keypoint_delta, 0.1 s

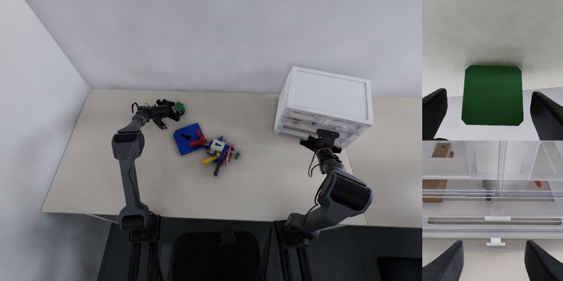R 462 865 453, 21 58 79, 96 1 -26, 53. L -190 956 685, 57 61 56, -70 -1 72, 74. Camera 992, -1 89 46, 100 1 0

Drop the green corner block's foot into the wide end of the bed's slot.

R500500500496500501504501499 L501500502494501503502501498
